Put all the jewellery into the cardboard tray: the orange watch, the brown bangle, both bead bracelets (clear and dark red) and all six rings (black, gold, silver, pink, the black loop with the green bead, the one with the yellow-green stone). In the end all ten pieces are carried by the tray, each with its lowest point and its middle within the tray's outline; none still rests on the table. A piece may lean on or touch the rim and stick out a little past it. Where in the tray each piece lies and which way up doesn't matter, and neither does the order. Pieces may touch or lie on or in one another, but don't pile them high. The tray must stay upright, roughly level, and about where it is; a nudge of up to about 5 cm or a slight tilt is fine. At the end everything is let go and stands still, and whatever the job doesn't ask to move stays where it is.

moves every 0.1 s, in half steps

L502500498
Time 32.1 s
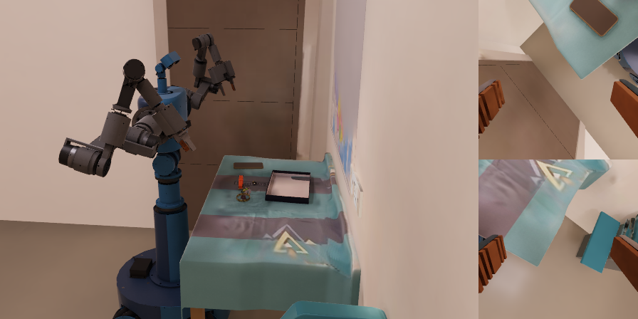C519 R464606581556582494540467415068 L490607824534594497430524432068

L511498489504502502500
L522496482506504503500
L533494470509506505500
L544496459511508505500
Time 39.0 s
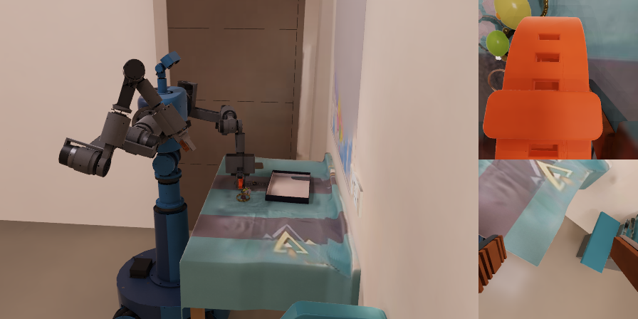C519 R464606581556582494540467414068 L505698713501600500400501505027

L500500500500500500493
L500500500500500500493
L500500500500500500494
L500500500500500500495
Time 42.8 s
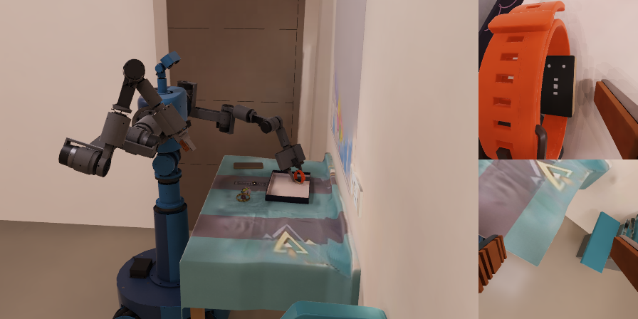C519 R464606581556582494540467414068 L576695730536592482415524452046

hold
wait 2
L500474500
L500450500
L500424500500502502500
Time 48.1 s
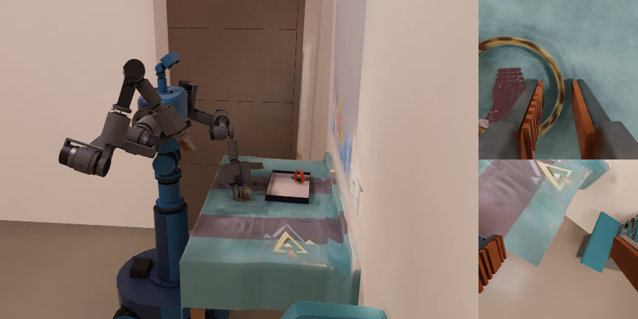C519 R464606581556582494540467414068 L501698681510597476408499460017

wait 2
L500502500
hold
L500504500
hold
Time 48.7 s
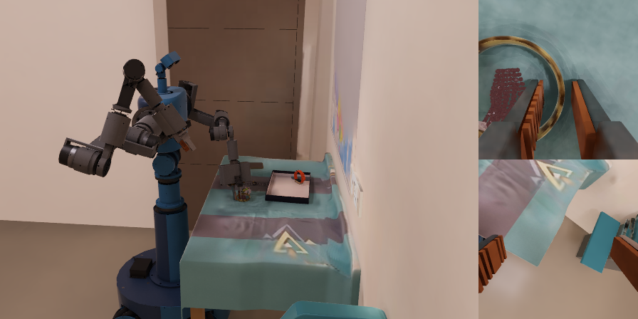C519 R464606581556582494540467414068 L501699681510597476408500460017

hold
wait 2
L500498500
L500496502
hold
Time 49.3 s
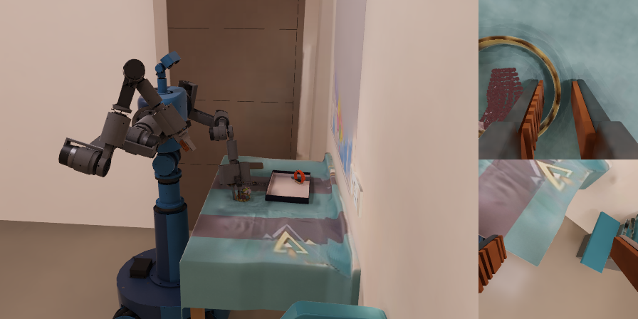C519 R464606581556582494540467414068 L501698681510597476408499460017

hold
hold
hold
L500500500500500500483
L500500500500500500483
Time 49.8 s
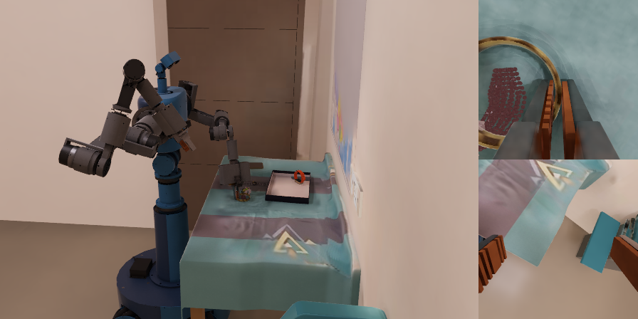C519 R464606581556582494540467414068 L501698681510597476408499460005

hold
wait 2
L502478500
L502456500
L527446509500500496496
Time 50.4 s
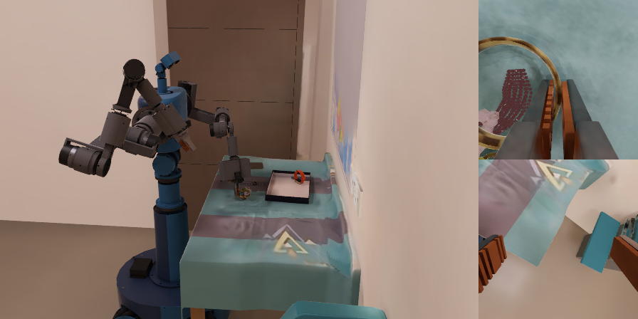C519 R464606581556582494540467414068 L502692681510596475408499460004

L552444521497500494496
L571442527497498494496
L577440528497498494496
L577440528497500494496
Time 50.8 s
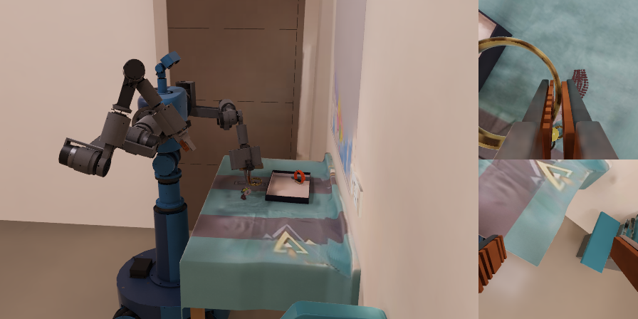C519 R464606581556582494540467414068 L516680687514596474408503460004

L577440528497500494496
L544466516
L512490503
hold
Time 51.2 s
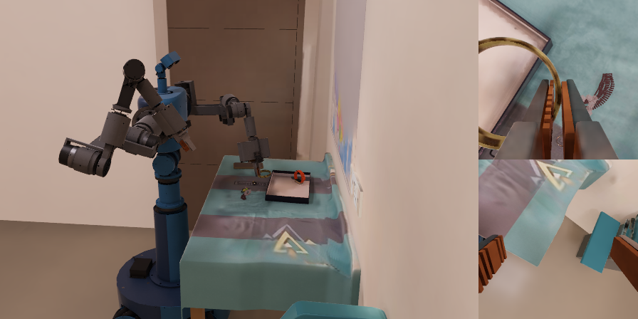C519 R464606581556582494540467414068 L524674689516595473409504459004

hold
hold
L512508501
L544528501496500498496
L579554508494498497496
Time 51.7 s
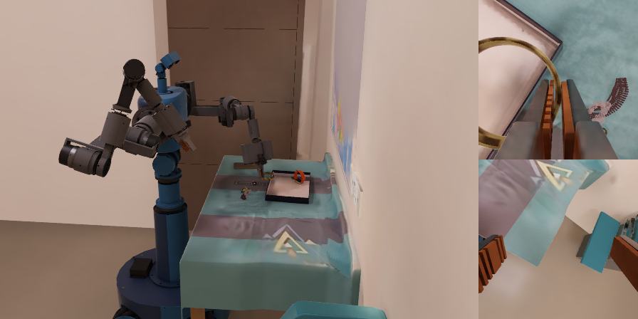C519 R464606581556582494540467414068 L531678690517594472409504460004

L597576524496498496496
L595588541497498494496
L577582548501498494496
L548558537
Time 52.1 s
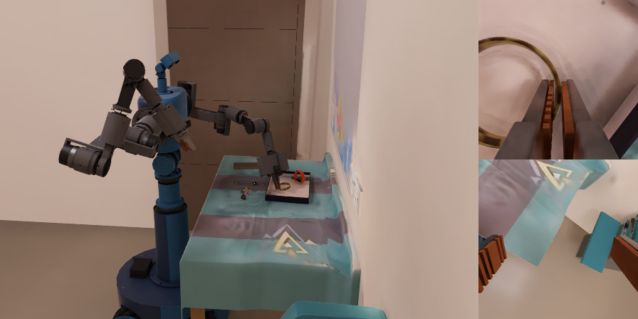C519 R464606581556582494540467414068 L549694699521593471409508459004

L518524514
L502504502
hold
hold
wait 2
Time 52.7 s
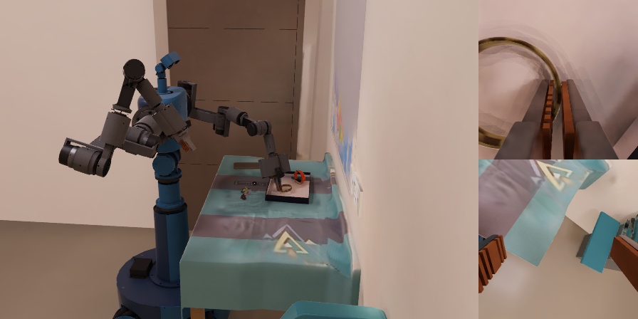C519 R464606581556582494540467414068 L550696700521594471409508459004

L500500500500498500536
L500500500500498500536
L500500500500500500517
hold
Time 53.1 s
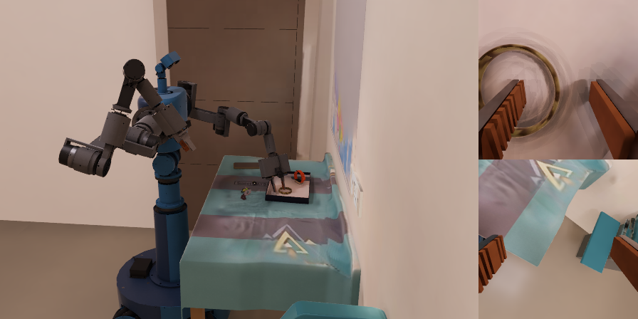C519 R464606581556582494540467414068 L550696699521593471409508458040

hold
hold
L496480500
L494460499
L472452497504514502500
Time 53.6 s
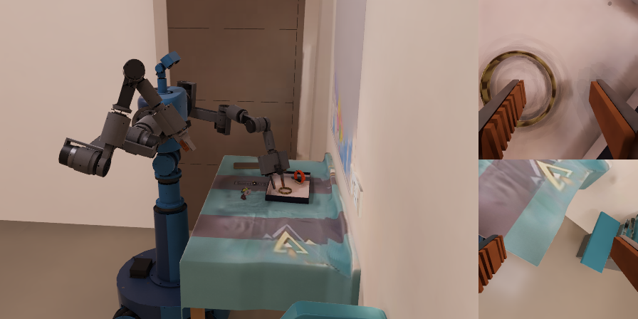C519 R464606581556582494540467414068 L548691699520594471408508461040

L445450494508528503500
L435448493508530503500
L435448491508530503500
L463470496506518501500
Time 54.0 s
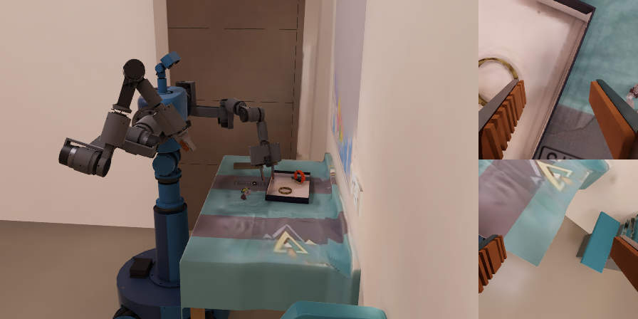C519 R464606581556582494540467414068 L536681697512596473402507480040

L490492499
hold
hold
L488510497502508502500
L453532491508526503500
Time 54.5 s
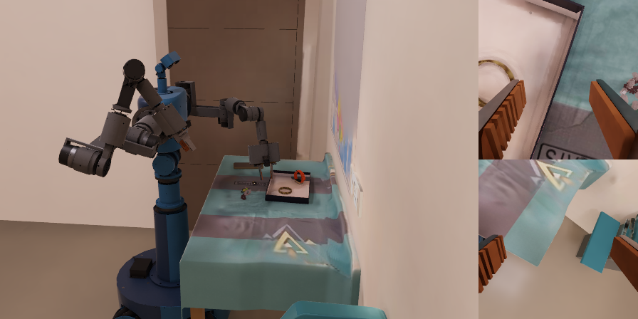C519 R464606581556582494540467414068 L534681697511596474402507484040

L416554486515544507500
L398562484515552509500
L404554488513548509500
L433534493509532505500
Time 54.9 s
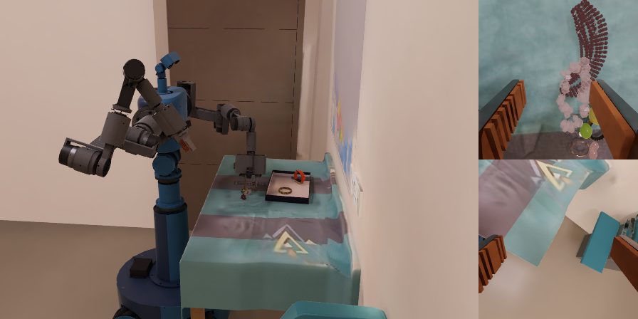C519 R464606581556582494540467414068 L514693694498599483402501521040

L472514497502512502500
L494502501
hold
hold
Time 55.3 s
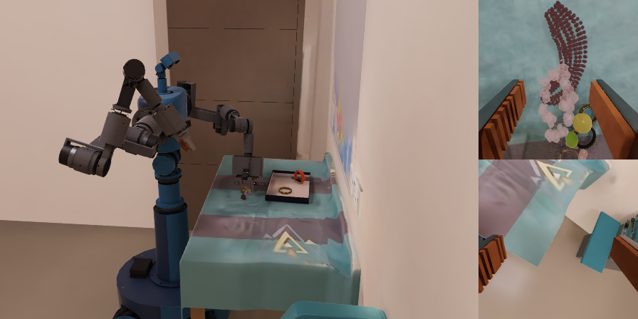C519 R464606581556582494540467414068 L512694694497599484403501525040

hold
L500502500
L502504502
L502504502502500500500
L502504502
L502504502
L500506502
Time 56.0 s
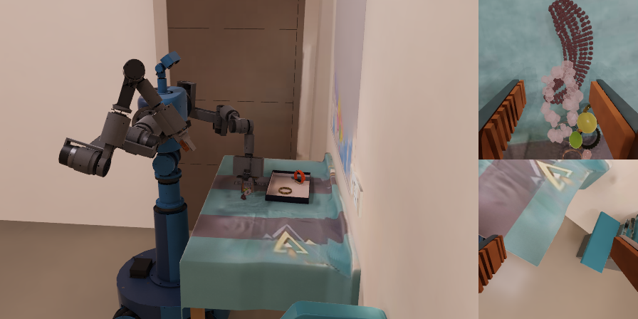C519 R464606581556582494540467414068 L512695694497599485403501524040

L500506502
L498504500
L500504500
L500506500
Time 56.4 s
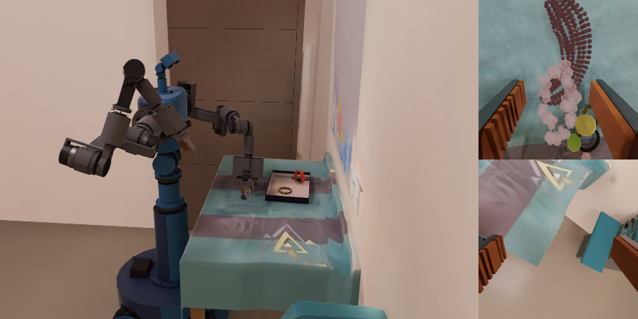C519 R464606581556582494540467414068 L512696695497599485403501524040

L500506500
L500506500
L500504500
L500504500
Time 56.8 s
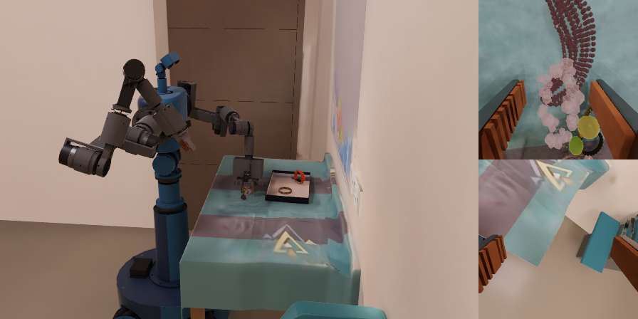C519 R464606581556582494540467414068 L512697695497599485403501524040

L500506500
L500504500
hold
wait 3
L500500500502500500495
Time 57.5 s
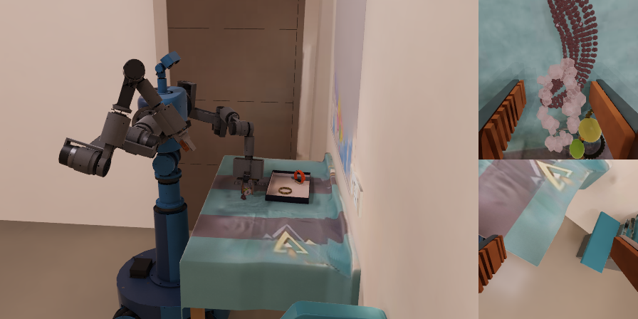C519 R464606581556582494540467414068 L512698695497599485403501524039

L500500500502500500495
L498500500500500500493
L500500500500500500493
L502500500500500500493
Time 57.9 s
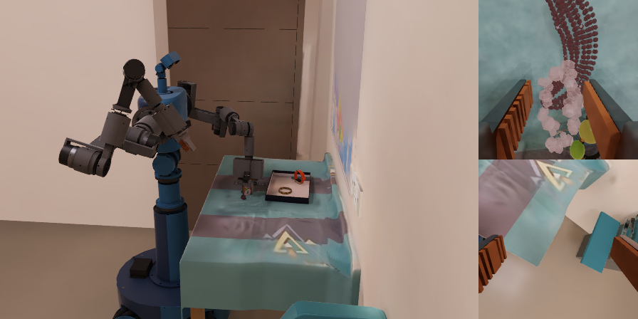C519 R464606581556582494540467414068 L512698695497599485403501524030

L500500500500500500493
L498500500500500500493
L500500500500500500493
L500500500500500500493
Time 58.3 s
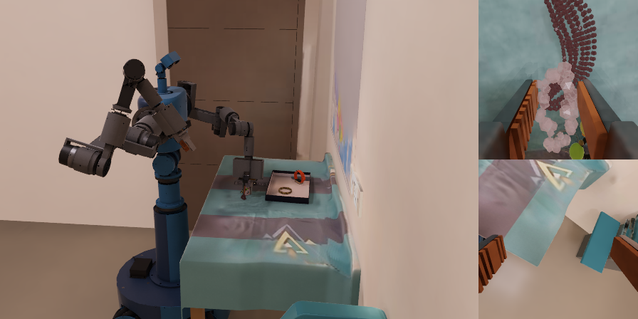C519 R464606581556582494540467414068 L512698694497599485403501524023

L500500500500500500495
L500500500500500500495
L500482500500500500507
L502462500
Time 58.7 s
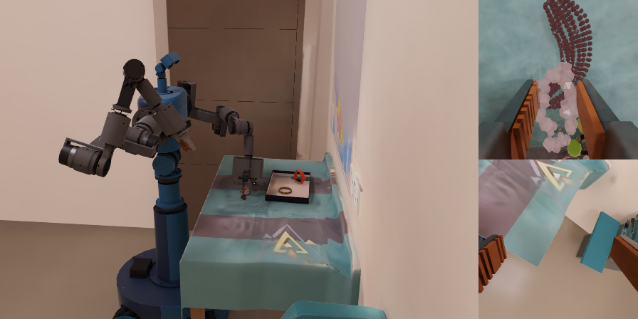C519 R464606581556582494540467414068 L512695694497599485403501525023

L521452512500500496500
L540448522497500492500
L557446530497498492500
L564446534497498492500
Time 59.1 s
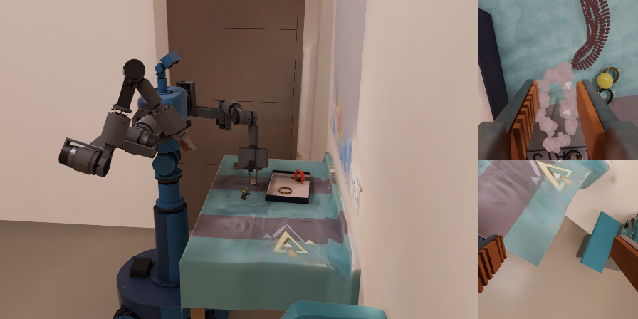C519 R464606581556582494540467414068 L521684699502599483403506524023

L566446535497498490500
L566446535497500490500
L538468520
L511492507
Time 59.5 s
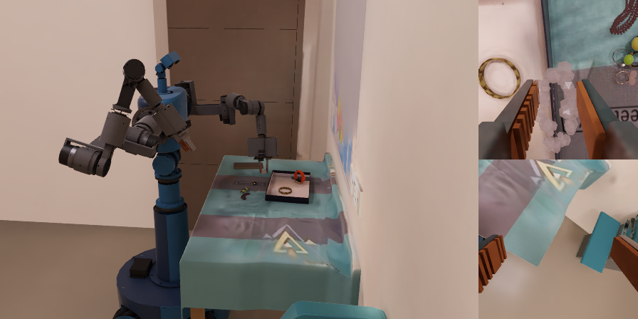C519 R464606581556582494540467414068 L532676705507598482404511524023

hold
hold
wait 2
L529520505496498498500
L594570531491498493500
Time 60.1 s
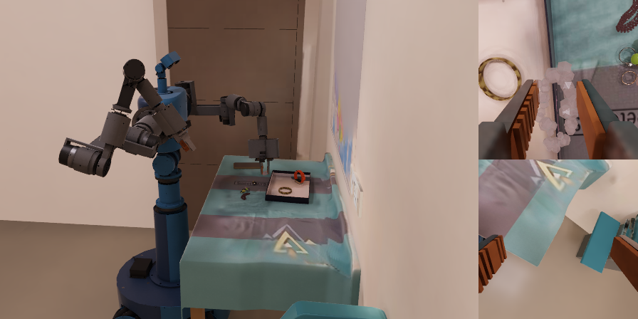C519 R464606581556582494540467414068 L536680706508598480404513524023

L632616569493498489500
L602606574499498490500
L542550538
L507510505
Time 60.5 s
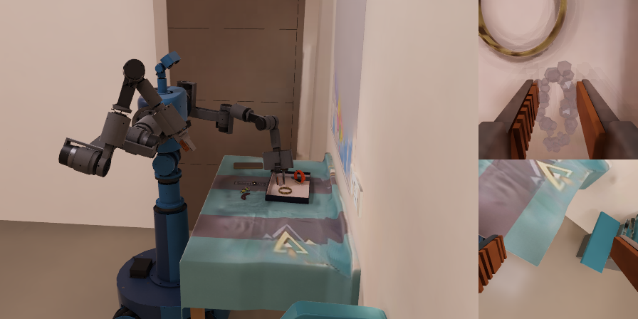C519 R464606581556582494540467414068 L553696717513597479404518523023

hold
hold
hold
L500500500500500500520
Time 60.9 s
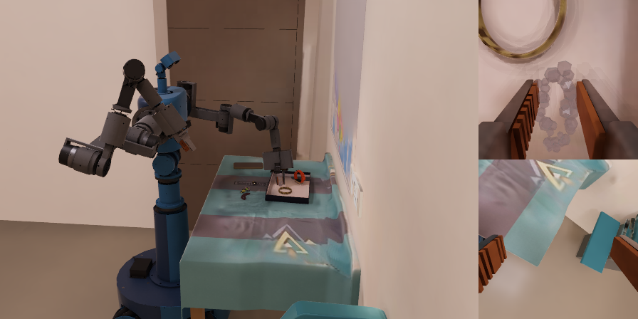C519 R464606581556582494540467414068 L553696717513597479404518523029

L500500500500500500520
L500500500500500500506
hold
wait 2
L494476497
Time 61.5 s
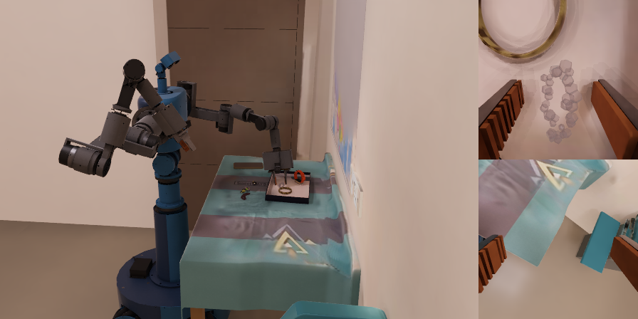C519 R464606581556582494540467414068 L552695716513597479404518523043

L489452493
L466442477501502506500
L440440464501502510500
L427436453499504510500
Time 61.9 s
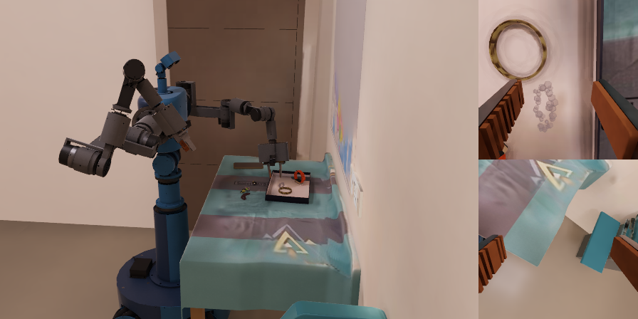C519 R464606581556582494540467414068 L544683711509597478404514523043

L427434451499504510500
L457462472501502506500
L487490491
hold
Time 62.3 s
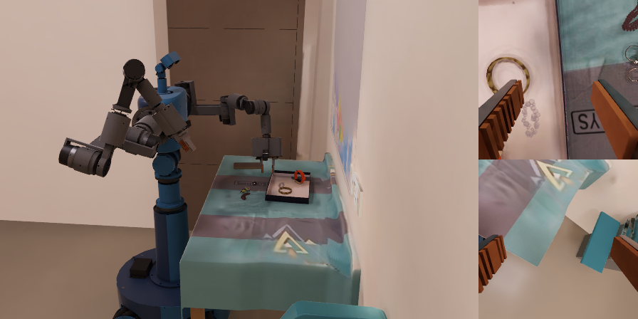C519 R464606581556582494540467414068 L536676705505597478404511525043

hold
L472530479500500504500
L398588430501504512500
L334620392500506518500
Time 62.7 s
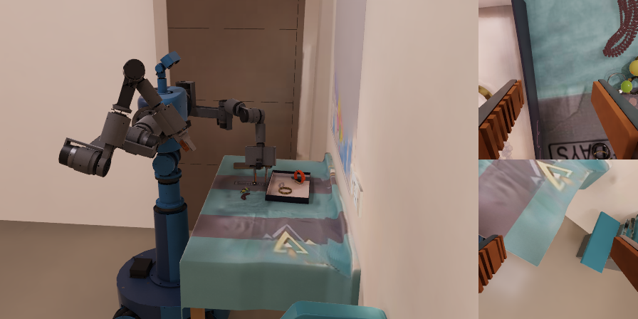C519 R464606581556582494540467414068 L528685699501598479403507525042

L350590409497506514500
L427538459499504506500
L487508493
hold
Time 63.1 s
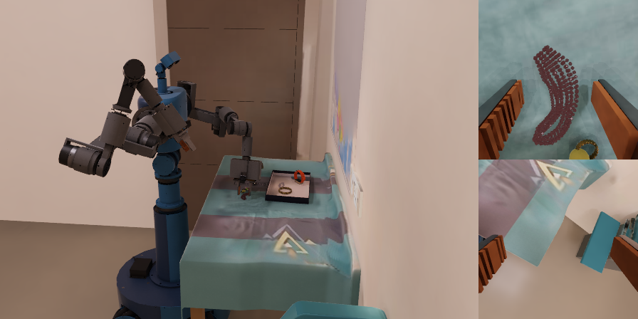C519 R464606581556582494540467414068 L508696688494597478404500527043

hold
hold
L502502502500504500500
hold
L502502500500504500500
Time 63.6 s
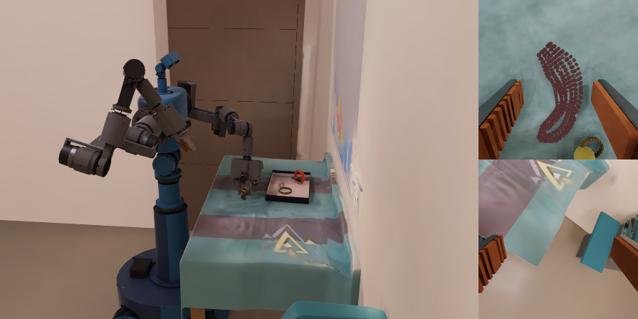C519 R464606581556582494540467414068 L509696688494597478404501530043

L502504500500506500500
L500504500
L500504500
L500504500
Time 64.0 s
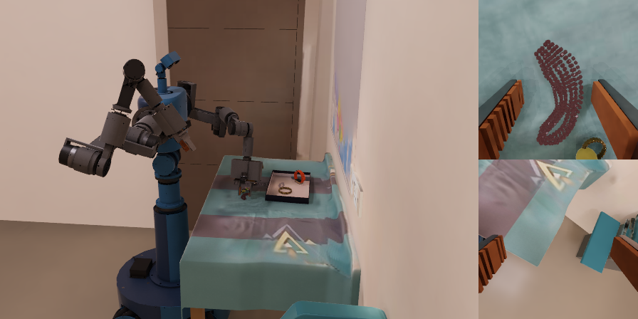C519 R464606581556582494540467414068 L509697688494597478405501531043

L500506500
L500504500
L500502500
L500502498
L500502498
L500502500
L500504500
